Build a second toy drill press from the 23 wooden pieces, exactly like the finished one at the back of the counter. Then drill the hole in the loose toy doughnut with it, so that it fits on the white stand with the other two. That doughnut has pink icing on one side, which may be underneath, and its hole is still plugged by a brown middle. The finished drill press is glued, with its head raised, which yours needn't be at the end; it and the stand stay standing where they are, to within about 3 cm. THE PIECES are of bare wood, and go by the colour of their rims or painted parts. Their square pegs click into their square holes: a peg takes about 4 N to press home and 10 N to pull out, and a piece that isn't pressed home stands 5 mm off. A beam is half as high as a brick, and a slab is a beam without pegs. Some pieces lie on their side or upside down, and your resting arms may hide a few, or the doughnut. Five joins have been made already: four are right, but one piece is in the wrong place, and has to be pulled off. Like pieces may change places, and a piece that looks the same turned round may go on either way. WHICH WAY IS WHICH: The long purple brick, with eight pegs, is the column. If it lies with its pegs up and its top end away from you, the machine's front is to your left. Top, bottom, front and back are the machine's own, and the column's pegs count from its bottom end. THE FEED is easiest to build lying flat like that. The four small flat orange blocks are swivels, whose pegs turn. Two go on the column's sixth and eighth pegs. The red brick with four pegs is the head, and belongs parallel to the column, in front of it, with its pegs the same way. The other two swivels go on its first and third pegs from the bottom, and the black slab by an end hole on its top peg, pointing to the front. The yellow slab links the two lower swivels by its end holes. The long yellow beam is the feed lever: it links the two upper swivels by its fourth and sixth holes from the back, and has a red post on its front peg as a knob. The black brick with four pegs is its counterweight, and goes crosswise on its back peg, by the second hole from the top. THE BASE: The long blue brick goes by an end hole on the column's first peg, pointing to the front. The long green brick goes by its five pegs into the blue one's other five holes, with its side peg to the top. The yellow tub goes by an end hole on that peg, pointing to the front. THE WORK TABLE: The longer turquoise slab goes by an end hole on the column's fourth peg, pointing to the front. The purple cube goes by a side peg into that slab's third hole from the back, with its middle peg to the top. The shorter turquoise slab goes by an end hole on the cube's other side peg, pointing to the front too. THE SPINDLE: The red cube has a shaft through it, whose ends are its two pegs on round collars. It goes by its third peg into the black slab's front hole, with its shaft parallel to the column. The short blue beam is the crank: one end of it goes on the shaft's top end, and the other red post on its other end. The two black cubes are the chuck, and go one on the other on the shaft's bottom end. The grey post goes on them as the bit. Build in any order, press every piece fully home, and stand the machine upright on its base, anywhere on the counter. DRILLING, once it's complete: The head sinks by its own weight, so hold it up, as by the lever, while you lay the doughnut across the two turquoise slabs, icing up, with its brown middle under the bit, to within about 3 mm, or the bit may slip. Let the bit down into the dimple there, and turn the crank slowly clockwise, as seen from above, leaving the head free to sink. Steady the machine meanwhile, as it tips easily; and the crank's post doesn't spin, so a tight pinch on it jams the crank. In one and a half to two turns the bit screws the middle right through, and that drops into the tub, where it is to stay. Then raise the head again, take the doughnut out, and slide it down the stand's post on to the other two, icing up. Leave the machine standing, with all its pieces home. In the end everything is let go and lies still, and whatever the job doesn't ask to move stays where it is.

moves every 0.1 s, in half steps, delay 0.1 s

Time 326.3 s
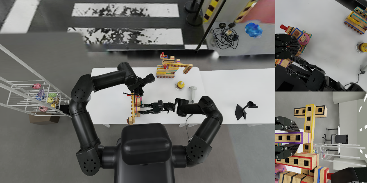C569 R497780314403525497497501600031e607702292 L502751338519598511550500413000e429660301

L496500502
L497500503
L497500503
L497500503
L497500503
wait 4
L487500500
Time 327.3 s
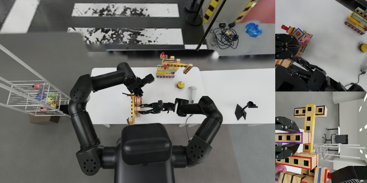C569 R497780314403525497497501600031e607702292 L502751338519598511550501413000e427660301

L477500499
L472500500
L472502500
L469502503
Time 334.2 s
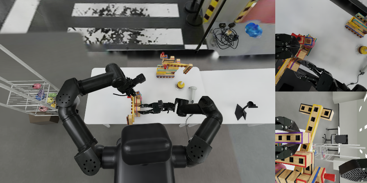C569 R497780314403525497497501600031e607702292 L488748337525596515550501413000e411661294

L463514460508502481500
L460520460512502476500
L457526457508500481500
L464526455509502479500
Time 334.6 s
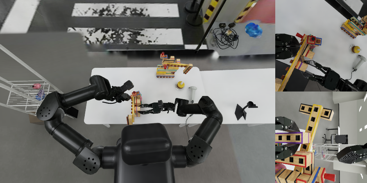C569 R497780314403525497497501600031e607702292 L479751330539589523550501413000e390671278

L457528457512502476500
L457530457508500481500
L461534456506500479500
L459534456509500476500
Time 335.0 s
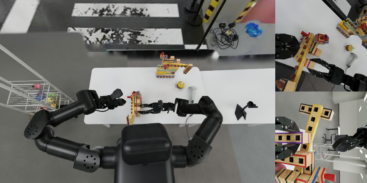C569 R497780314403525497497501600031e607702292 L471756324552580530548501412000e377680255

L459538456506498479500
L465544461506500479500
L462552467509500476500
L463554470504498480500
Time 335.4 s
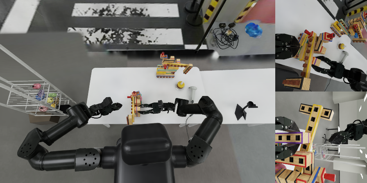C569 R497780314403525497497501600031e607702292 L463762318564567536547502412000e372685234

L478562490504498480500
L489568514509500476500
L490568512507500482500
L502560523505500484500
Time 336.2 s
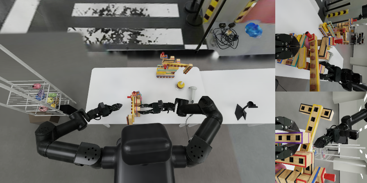C569 R497780314403525497497501600031e607702292 L463780325582539543546500411000e376695249

L527542540510500482500
L527540540510500482500
L532538547510500478500
L530538540510500482500
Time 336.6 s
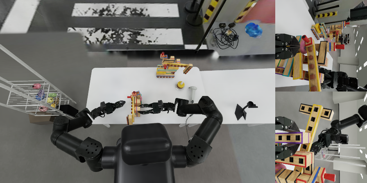C569 R497780314403525497497501600031e607702292 L469787335586522545546500411000e386710262

L531536535510500485500
L531530535511500483500
L532528531510500485500
L517522517505500491500
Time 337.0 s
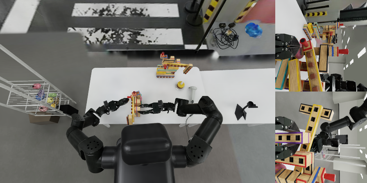C569 R497780314403525497497501600031e607702292 L477792342589507545545500411000e400726268

L518512510504500495500
L521504506504498495500
L525500505
L520502504501500496500
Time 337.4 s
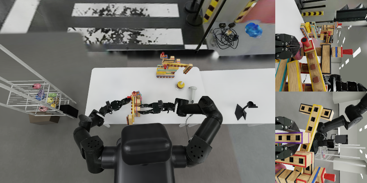C569 R497780314403525497497501600031e607702292 L481794344589502545545500411000e408734268

L512500507
L514500501
L512498502
L516498503
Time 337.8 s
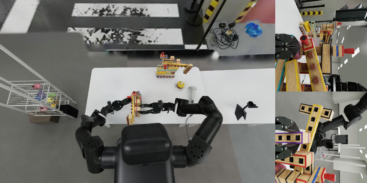C569 R497780314403525497497501600031e607702292 L483795344589501546546500411000e411736268

L517498501
L513500500
L504500501
hold
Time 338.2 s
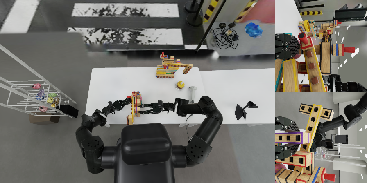C569 R497780314403525497497501600031e607702292 L486794344589500545545500411000e411735269

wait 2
L502496501
L502492501
L500482500
L497474500
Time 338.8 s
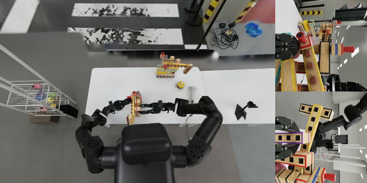C569 R497780314403525497497501600031e607702292 L486793344589501545545500411000e410734269

L499464502
L500456503
L500454500
L500454500
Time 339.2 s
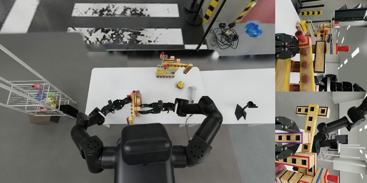C569 R497780314403525497497501600031e607702292 L486787344589501546546500411000e404728270

L502454501
L502452501
L502452501
L500452500
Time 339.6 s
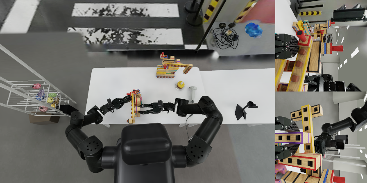C569 R497780314403525497497501600031e607702292 L486779344589501546546500411000e398722270

L500462500e479482488
L502472501e486490489
L500480503
L502486501
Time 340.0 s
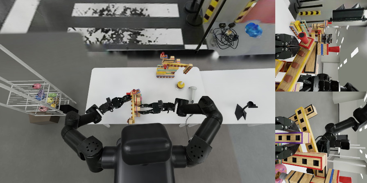C569 R497780314403525497497501600031e607702292 L486773344589501545545500411000e394718269

L502490501
L500492503
L500494503
L500494503
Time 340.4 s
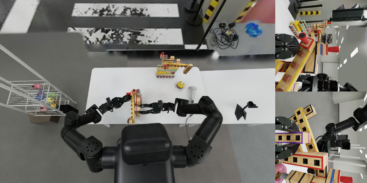C569 R497780314403525497497501600031e607702292 L486772344589501545545500411000e393717269

L500494503
L500494503
L502496501
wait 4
R500500500
R500500500500500500514
R500502500500500500513
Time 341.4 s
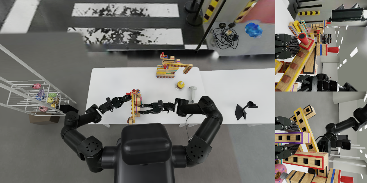C569 R497780314403525497497501600031e607702292 L486772344589501545545500411000e393717269

R500502500500500500511
R500500500500500500505
hold
hold
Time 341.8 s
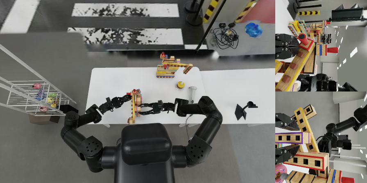C569 R497781314403526496497502600042e607702291 L486771344589501545545500411000e393717269

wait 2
R517494501
R537488502
R543496520503498497500
R539504534502498494500
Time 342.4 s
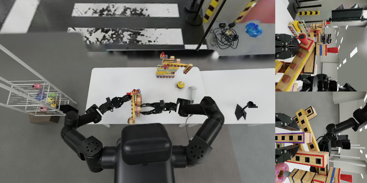C569 R501780315404526496496502600042e609701291 L486771344589501545545500411000e393717269

R529512557502498491540
R521520566502496488540
R512520564503494490538
R509520564503494490521
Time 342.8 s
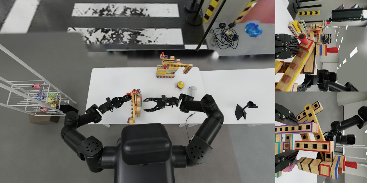C569 R507783325406532493493501600074e607700292 L486771344589501545545500411000e393717269

R511524569502496488510e473518514
R511522566502496488500e473522511
R506522562502498491500
R501522555502496491500
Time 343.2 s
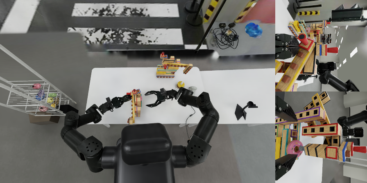C569 R509787338409539490489501599089e601703295 L486771344589501545545500411000e393717269

R502522545501496493500
R500512531
R493514518501500496500
R488516511
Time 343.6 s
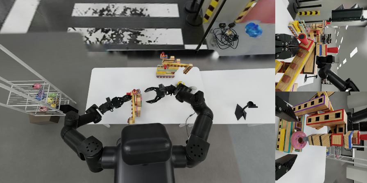C569 R509791345411543488487501599089e594707298 L486771344589501545545500411000e393717269

R484514510501498496500
R488512508
R492506504
R493506499
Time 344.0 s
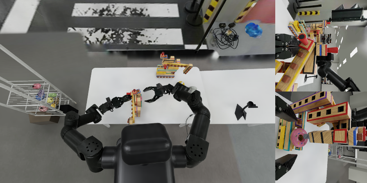C569 R506793347412545488486501599089e590708299 L486771344589501545545500411000e393717269

R491506498
R487508500
R487508500
R491504498
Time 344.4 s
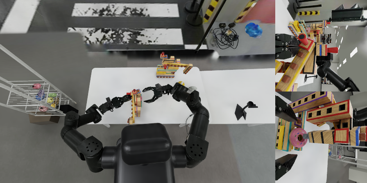C569 R504794347412546487486501599089e589709299 L486771344589501545545500411000e393717269

hold
hold
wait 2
R483510496
R467518493498498499500
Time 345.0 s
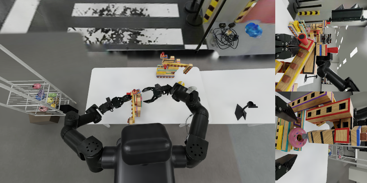C569 R503795347412546488487501599089e588710299 L486771344589501545545500411000e393717269

R462520490
R468516495
R473516499
R473514499
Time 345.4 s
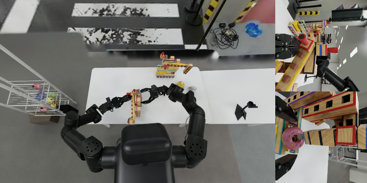C569 R497798345412546486485502599089e583713300 L486771344589501545545500411000e393717269

R480510499
R487506500
R494504501500502500460
R497500500500502500460
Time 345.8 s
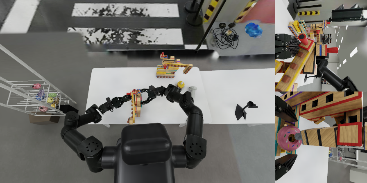C569 R493800345412546486486502599087e580715300 L486771344589501545545500411000e393717269

R500500500500500500460
R502500501500500500460
R502500501500500500460
R502500501500500500460
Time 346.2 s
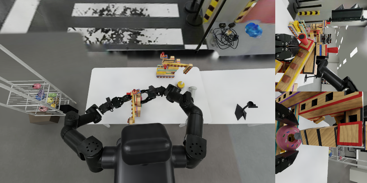C569 R493800345412546487486502599071e580715300 L486771344589501545545500411000e393717269

R500496500
R500492500
R522494502
R544498503
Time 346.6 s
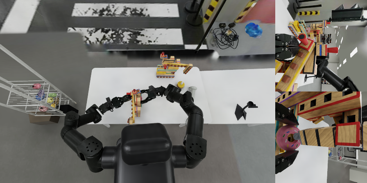C569 R493800345412546487486502599071e581714300 L486771344589501545545500411000e393717269

R557500503
R559502504
R559502504
R559502507500504500490
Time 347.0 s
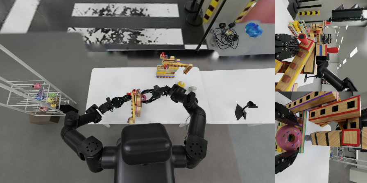C569 R504799345412546486486502599071e587713298 L486771344589501545545500411000e393717269

R560498521500518500490e553494479
R564498532500530500490e568486473
R539492522500522503490
R537494517502522501490
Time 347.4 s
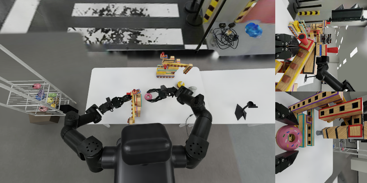C569 R517800350412547499499502600071e596712294 L486771344589501545545500411000e393717269

R550494528502530501490
R546498519498520499490
R542498518498520499490
R548494529502530501490
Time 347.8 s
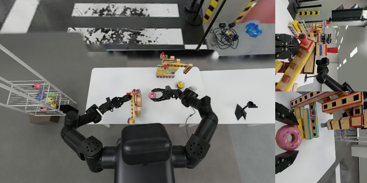C569 R525799354413547514516501599071e604710290 L486771344589501545545500411000e393717269

R545498521500522500490
R542498518499520502490 L500504500
R550494530499530502490 L502510501503498500500
R545498521500522500490 L503508500
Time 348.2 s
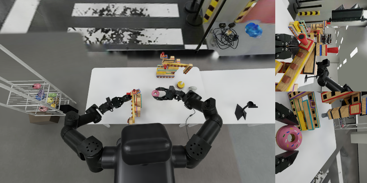C569 R535799360416546530534501594071e609707287 L486772345589501546546500411000e394718269

R540496517500520500490 L503520497
R551494529500530500490 L500530500
R542496521500522500490e523498475 L501526498
R540496520502520501490e520502475 L501526498
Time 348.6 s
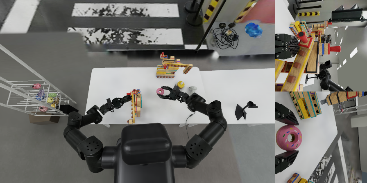C569 R545798365424547545551501586071e614705283 L486777345589500546546501411000e397721269

R552494532500530503490 L501530498
R542498521499522502490 L501526498
R539496519500520500490 L501526498
R551496529500530500490 L502530501
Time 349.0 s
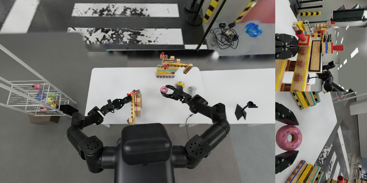C569 R554798370432546557564501576071e618705279 L486782344589500546546501411000e400725269

R543498520500522500490 L501526498
R539496519500520500490 L498526499
R554496529500530500490 L499530502
R540496520500522500490 L501526498
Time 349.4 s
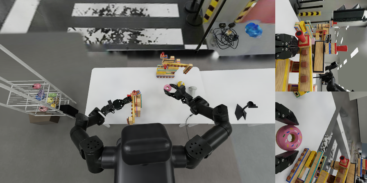C569 R564797376444546569578500563071e620704277 L486787345589500546546501411000e404730269

R538498520500520503490 L501520498
R553498530500530503490 L499518502
R542498521500522500490 L500514500
R540496520500520500490e506506487 L500514500
